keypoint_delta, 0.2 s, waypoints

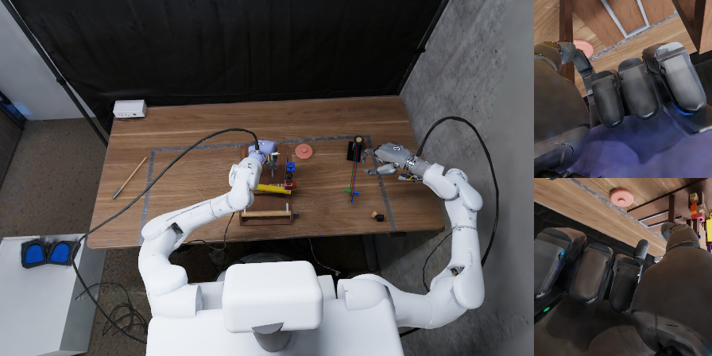R 360 1029 620, -40 91 14, 24 25 -94, 23, tips -59 -150 235, -56 -178 235, -27 -148 136, -6 -149 133, 15 -156 127. L 42 1079 662, 24 97 2, -18 2 98, 0, tips -45 169 221, -47 174 223, -23 156 128, -5 159 123, 14 165 116. Camera 1304, 0 87 48, 100 0 0

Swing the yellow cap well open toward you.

R500500500499499504502501496t500499500m500500500 L504523498496501491496500492i500499500r500500500
